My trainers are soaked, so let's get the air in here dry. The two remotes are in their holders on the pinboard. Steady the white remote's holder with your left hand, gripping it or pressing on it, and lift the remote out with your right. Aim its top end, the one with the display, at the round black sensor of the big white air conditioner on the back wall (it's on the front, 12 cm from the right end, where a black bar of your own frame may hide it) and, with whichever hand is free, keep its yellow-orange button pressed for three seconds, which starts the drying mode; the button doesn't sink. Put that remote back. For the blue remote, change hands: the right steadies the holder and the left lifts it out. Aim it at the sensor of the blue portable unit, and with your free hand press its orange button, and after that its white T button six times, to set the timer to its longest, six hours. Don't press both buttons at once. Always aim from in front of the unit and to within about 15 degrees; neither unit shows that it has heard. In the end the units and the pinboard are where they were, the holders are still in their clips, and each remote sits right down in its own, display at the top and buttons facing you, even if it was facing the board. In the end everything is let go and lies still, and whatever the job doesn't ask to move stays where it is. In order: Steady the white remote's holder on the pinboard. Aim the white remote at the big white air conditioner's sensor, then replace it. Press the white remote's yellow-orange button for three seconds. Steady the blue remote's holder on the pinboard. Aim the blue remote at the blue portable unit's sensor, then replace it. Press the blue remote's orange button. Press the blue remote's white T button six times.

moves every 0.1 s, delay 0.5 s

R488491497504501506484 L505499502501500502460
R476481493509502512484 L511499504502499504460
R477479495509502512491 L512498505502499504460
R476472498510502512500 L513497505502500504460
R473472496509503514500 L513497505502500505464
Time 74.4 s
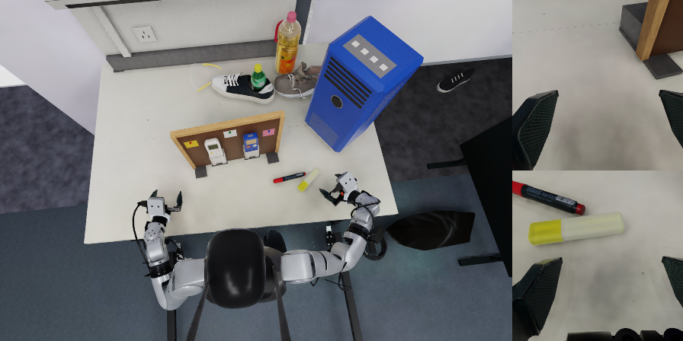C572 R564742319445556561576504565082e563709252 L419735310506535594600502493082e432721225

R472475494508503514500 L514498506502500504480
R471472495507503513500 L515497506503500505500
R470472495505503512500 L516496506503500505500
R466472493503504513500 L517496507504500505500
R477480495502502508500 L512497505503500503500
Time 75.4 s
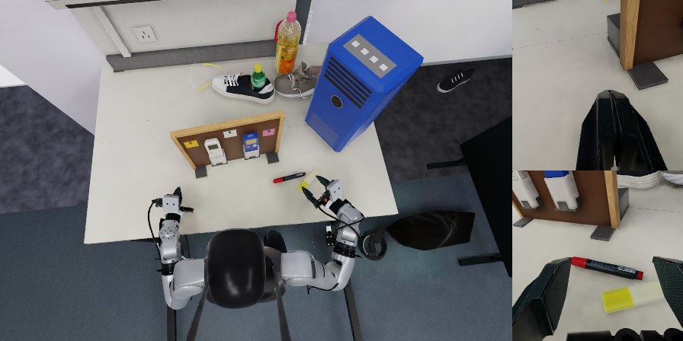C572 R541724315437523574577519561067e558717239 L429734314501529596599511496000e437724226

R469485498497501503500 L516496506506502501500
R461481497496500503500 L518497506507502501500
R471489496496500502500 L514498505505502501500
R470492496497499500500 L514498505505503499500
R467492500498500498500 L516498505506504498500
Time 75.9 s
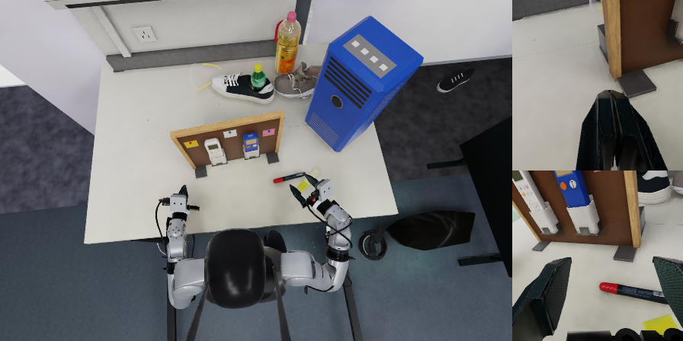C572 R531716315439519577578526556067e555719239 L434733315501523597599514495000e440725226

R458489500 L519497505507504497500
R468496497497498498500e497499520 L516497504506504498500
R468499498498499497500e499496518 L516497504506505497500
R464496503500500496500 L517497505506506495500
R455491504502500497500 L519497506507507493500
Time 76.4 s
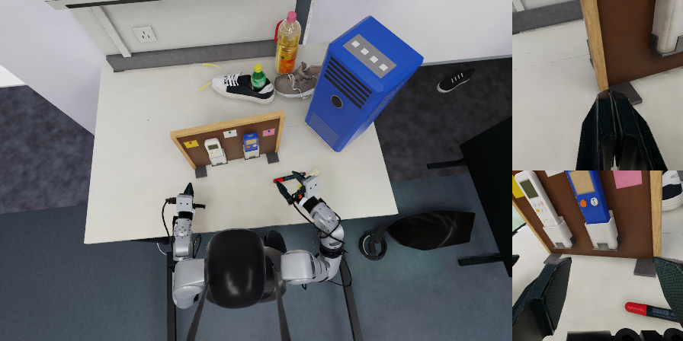C572 R517708316440518578579528554067e552722248 L440732317504515599599514494000e442726226

R466497501500499497500 L516497504505505494500
R467500502501501497500 L516497504505506493500
R465499505503504496500 L518497504506507491500
R458496508505505495500 L519497505507509489500
R470500505503504495500 L515497503505507491500
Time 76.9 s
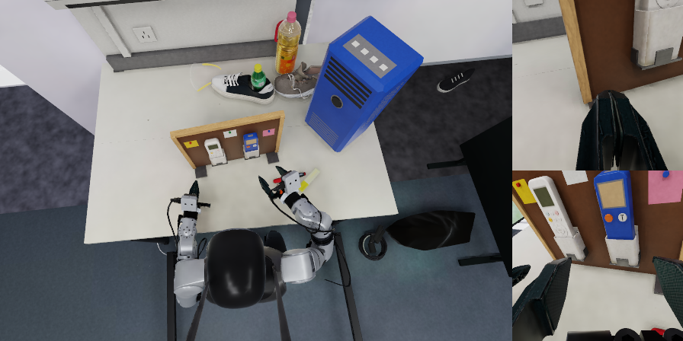C572 R503703319442520579581522554067e548722260 L445731319510506599599510490000e444727227

R470502506505505495500 L515497503504507491500
R468500507507506496500 L517496504504508489500
R465497508509507497500 L517496504504508488500
R474498506508506497500 L514497503503507490500
R477498504508504498500 L513497502502506492500
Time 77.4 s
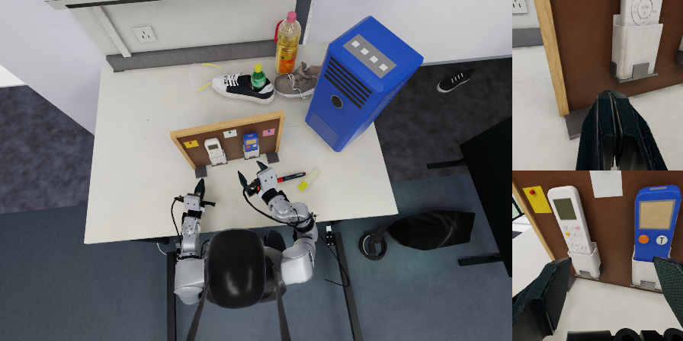C572 R488701321446518582584515552067e537722271 L451730320519497598598500481000e446728229

R479497502508503499500 L512497502502506493500
R479497501508502500500 L511497502502505493500
R482496501507502500500 L510498502502504494500
R485495500506501501500 L509498502502504494500
R486495499505500501500 L509497502502504495500
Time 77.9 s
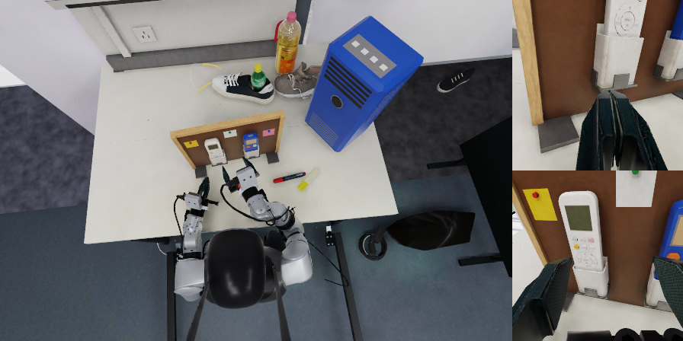C572 R478701325455513588589506544067e527723274 L455729321526491596596489473000e447728231

R487495499505500501500 L508497501501504495500
R487495499505500501500 L508497501501503496500
R487495499505501501500 L508498501501503496500
R489495498504500501500 L508498501501503496500
R492495498503500501500 L507498501501502497500
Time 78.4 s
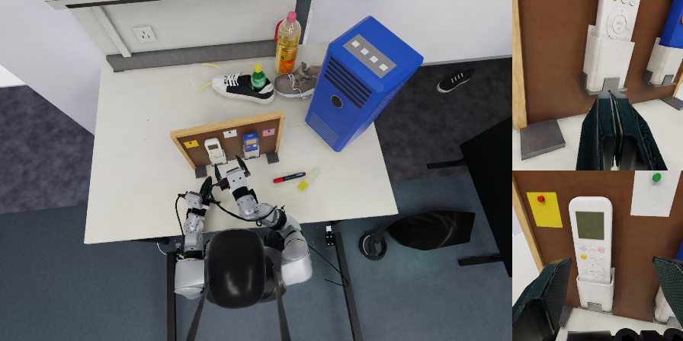C572 R472701327459506591591502541067e525722275 L457729322530487595593483468000e447729233

R495495497 L506497501
R496494497 L506498501
R495494497 L505498501
R495494497 L504498501
R497496497 L502499500
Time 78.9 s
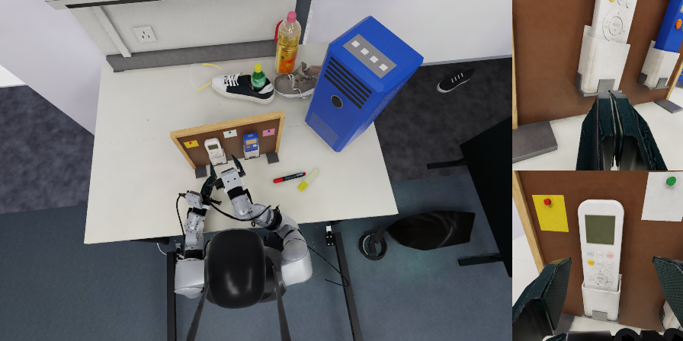C572 R469701328460503592592500540067e523722275 L458729322531486594592480466000e447729233

R498498498
R499499499
hold
hold
hold
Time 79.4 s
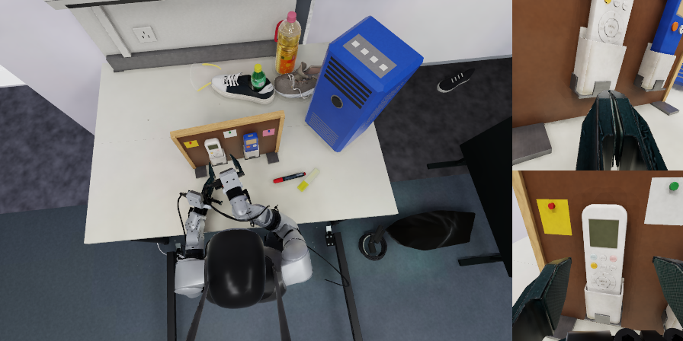C572 R468700327460501592592500540067e522722275 L460728322532485593591479465000e448729233

R495499506500506500500 L502498507
R491499512500512500500 L503497515
R488502516500516499500 L505498520
R491505518500518498500 L505502520
R493504518500512498500 L504502517
R496504518500506498500 L504503513
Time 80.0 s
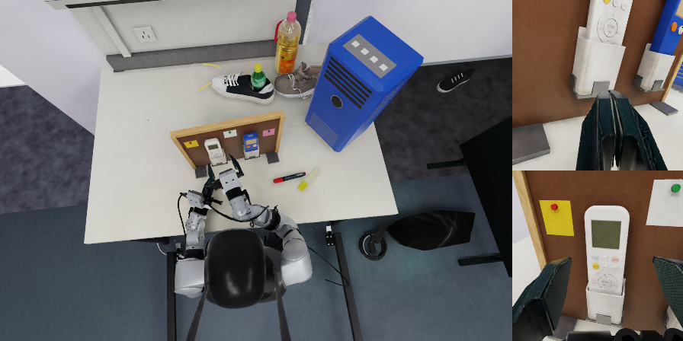C572 R468700327461500592592500539067e520721275 L460728323532484593591479465000e448729235

R499503517 L503502510
R498502513 L503502509
R499501511 L503501508
R498501509 L503501507
R498500509 L502501507
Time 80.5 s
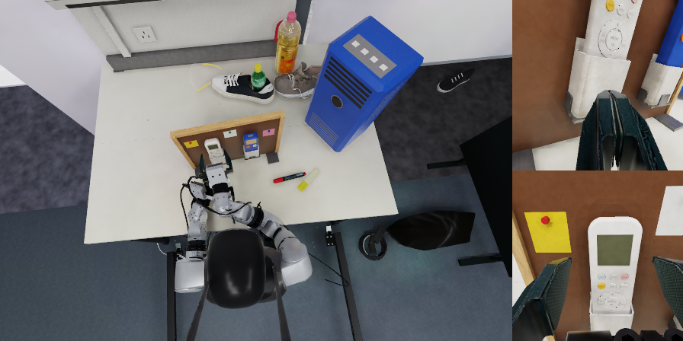C572 R463700334479500598598499521067e511718277 L462726330532483593591477465000e449730241

R499500510 L502501507
R499499508 L502501506
R499500505 L502501504
R500500502 L501501502
hold
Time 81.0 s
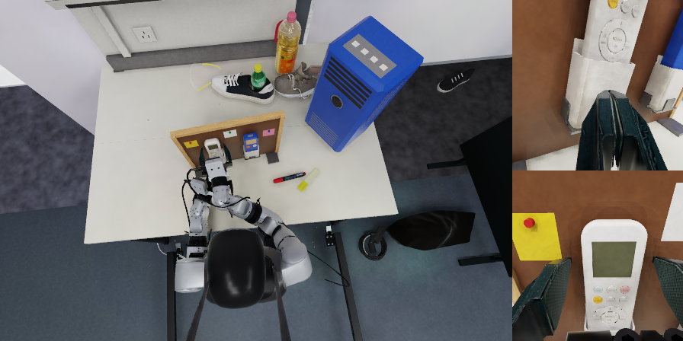C572 R462700339479501598598499521067e510717278 L463726333532484593591477465000e449730244

hold
hold
hold
R500499500500500500460
R500499500500500500460 L500501502
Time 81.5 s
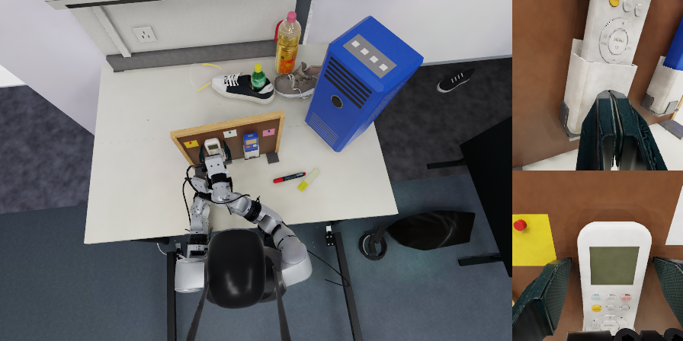C572 R462700341480501598598499520067e510716279 L463726335532484593591477465000e449730246

R500499500500500500460
R500499500500500500460
R500499500500500500460
R499500500500500500460
R500486498502500501490
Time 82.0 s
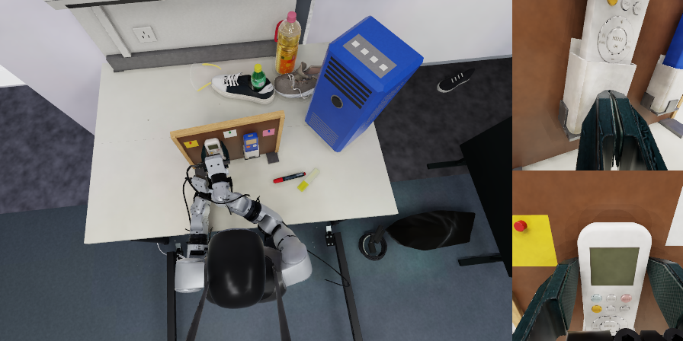C572 R462700341479501598598499521047e510716279 L464726335533484593591478464000e449730246

R501472496503500501490
R501461494504500502490
R501461494503500501490
R502463496
R502464498
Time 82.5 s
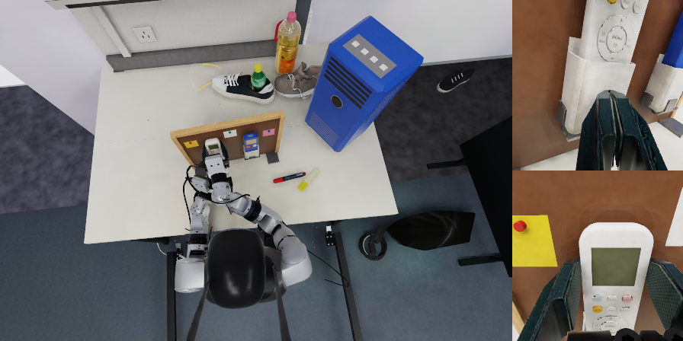C572 R462699341479500598598498521047e509715280 L464726335533484593591478464000e449730246

R502479500
R502494501
R502503502
R501502501
R501502501
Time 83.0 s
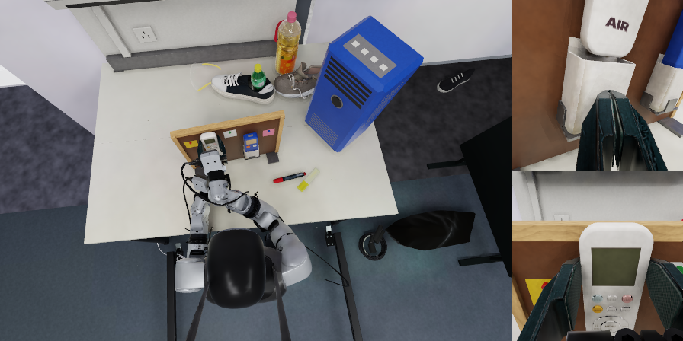C572 R462681339479494598598499521047e506709283 L464726335533484593591478464000e449730246

R501502501
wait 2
R502500488499498502490 L501497493
R504499477499497504490 L502493486500499501500
R500493479498492510490 L501482485500497502500
R494487487497487514490 L500472490500496503500
R492486495495485516490 L499468492499495503500
R491486496494484518490 L498468492499494504500
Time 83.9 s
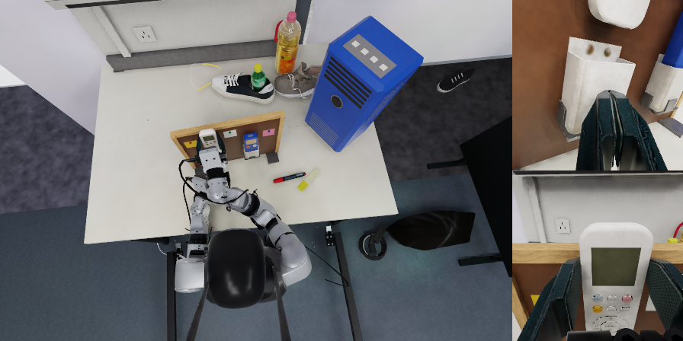C572 R463679338479496598598499521047e504707284 L464726335533485593591478465000e449730245

R490486497494483518490 L498468492500493504500
R490486496495483518490 L498469492500493505500
R490487496494482517490 L497468492502491506500
R491486495494482517490 L497468492503490506500
R491486495494482516490 L496468491506489506500
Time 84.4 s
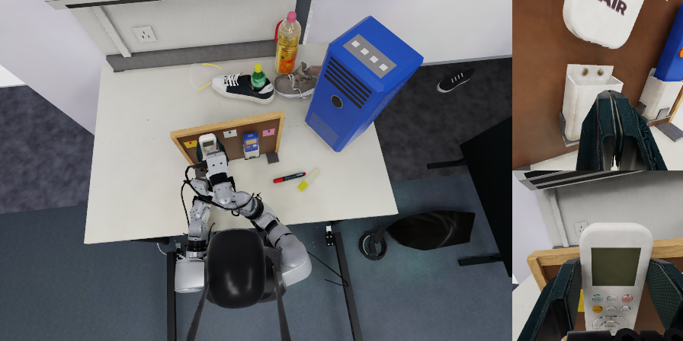C572 R461675333465495594592518535047e504709282 L463717330527488596594481472000e448730242

R490485493494481516490 L497468491508489506500
R490486493494481515490 L497468491510489506500
R489485492494480516490 L496467491511489505500
R490485492494481516490 L496468490513489504500
R490485492494480515490 L496468489515489503500
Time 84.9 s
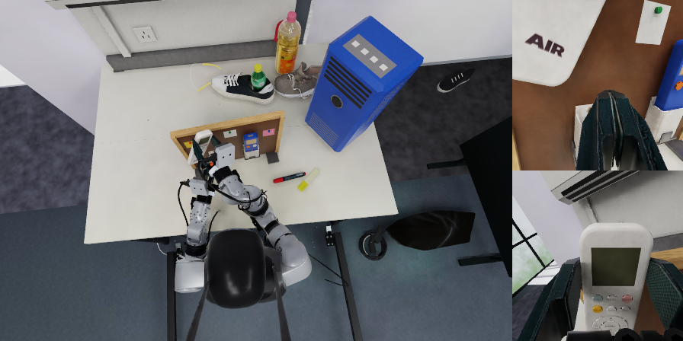C572 R458669332446491584573543552047e504709283 L461703328514486598598491484000e448730244

R490485491494480515490 L496468489517490502500
R490485490494480515490 L496467488519491500500
R492486491494480515490 L496469488520493498500
R492485490494480515490 L496472489520495496500
R492484489494479515490 L496472488521497494500
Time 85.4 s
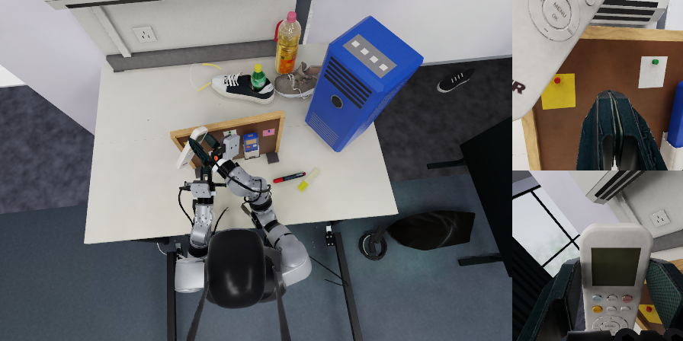C572 R456664331429483569547562563047e504708283 L460690325500471596600499500000e450730247

R493485490493480514490 L496473488521498492500
R492486489494480514490 L495474487521500490500
R493486489494480514490 L495475488521502489500
R494486489494481513490 L495477488520504488500
R495486489494482513490 L495480489518505487500
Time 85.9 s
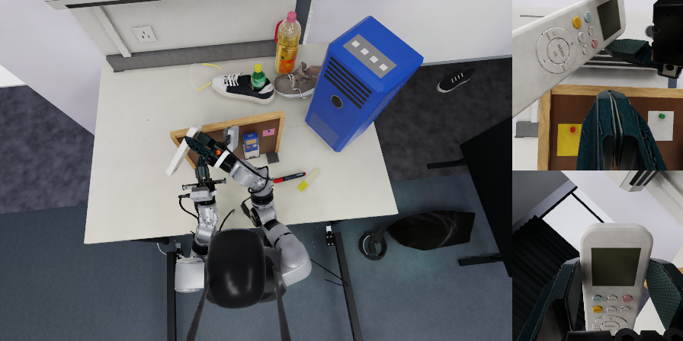C572 R453659329418472550514575565047e504706285 L458676320488445583599493509000e452729249

R496490491496488509490 L496488492511504491500
R496491492497489508490 L496490494510505491500
R496490491497489507490 L496491494510505491500
R496490490497489508490 L496490494511506491500
R498492492499492506490 L497495497506504494500
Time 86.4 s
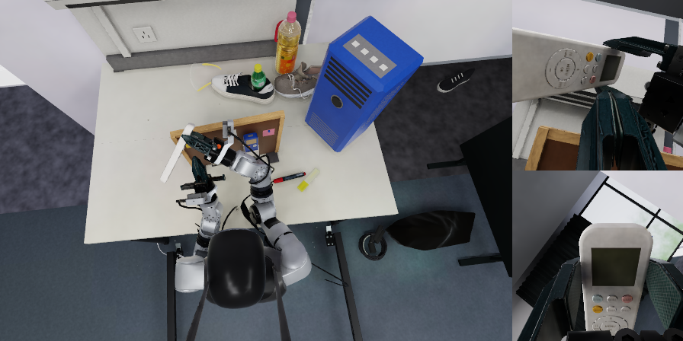C572 R451654327415460533483581556047e504704286 L456665315479425563597474502000e455729253

R498492492499493505490 L497496497505503495500
R497492492499493505490 L498495497505504495500
R497491491499492506490 L498494497507504494500
R497491491499492506490 L498494497507504494500
R497491491499492506490e493493499 L498494497507504494500
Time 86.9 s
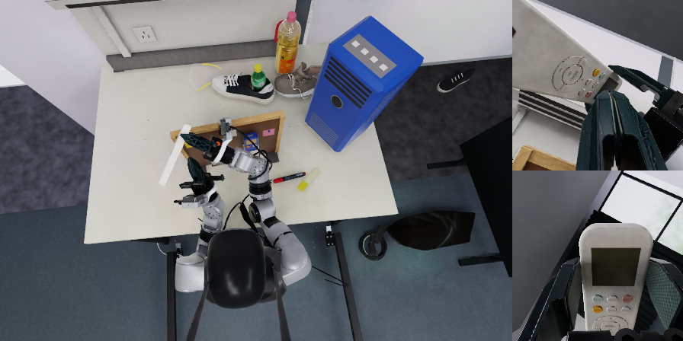C572 R450652326416453526469582549047e504702287 L455660313473420554593463492000e457728257

R498493493499494504490e493495498 L498497498504503496500
R499495495500496502490 L499499500502502497500
R499497495 L499501501
R498497494
R498496494
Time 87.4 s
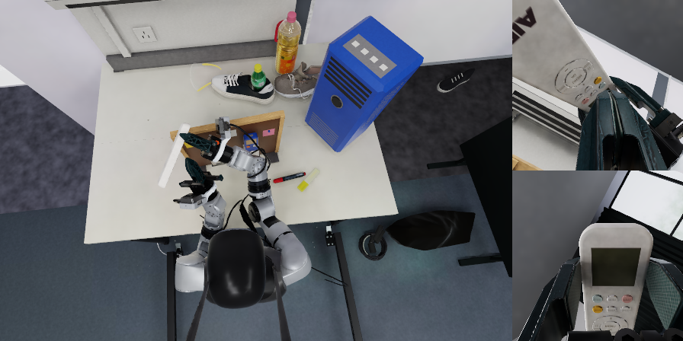C572 R450650325417448521461581543047e503701287 L454657311469418548589458484000e459727259

R498496494
R499496495
R499498496
R499499497
hold
